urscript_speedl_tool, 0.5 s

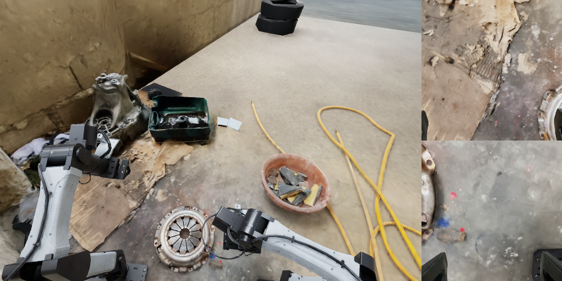R 126 729 189, 4 99 14, 99 -2 -10, 74. L -335 578 387, 5 89 45, 99 1 -12, 98. Camera 882, 2 73 68, 100 -3 0

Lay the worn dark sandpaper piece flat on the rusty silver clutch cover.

speedl(in_tool([-0.090, -0.096, 0.115, -0.01, -0.21, 0.06]), a=5) # right
rq_move(63) # right
speedl(in_tool([0.000, 0.000, 0.000, 0.00, 0.00, 0.00]), a=5) # left
rq_move(0) # left
